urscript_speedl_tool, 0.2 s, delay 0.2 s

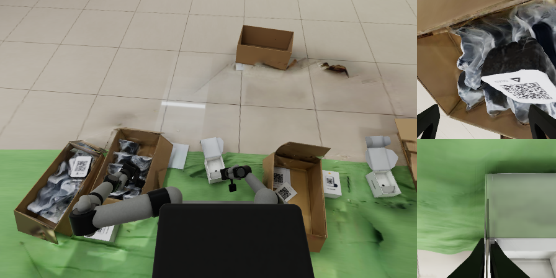R 95 1329 503, -13 93 35, -97 -6 -22, 4. L -440 1129 439, -1 85 52, -50 45 -74, 76. Camera 1408, -1 87 49, 100 1 0

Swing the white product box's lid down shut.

speedl(in_tool([-0.020, -0.049, 0.007, -0.08, 0.02, -0.32]), a=5) # right
rq_move(255) # right
speedl(in_tool([0.066, -0.094, 0.003, -0.05, 0.06, 0.70]), a=5) # left
rq_move(37) # left
